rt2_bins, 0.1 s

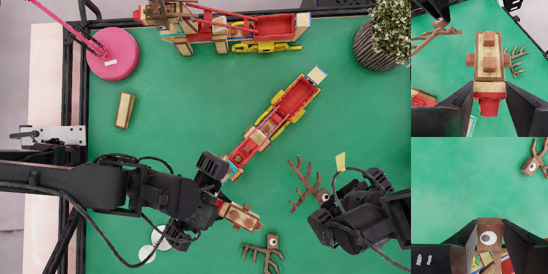R -91 -188 135, -10 35 -93, -53 78 35, 25. L -95 30 209, -31 -64 -70, -89 45 -1, 31. Camera 13 -20 822, 5 13 -99, 0 -99 -13

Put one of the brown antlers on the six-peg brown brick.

0 123 137 139 143 121 146 220 128 128 128 128 128 128 200
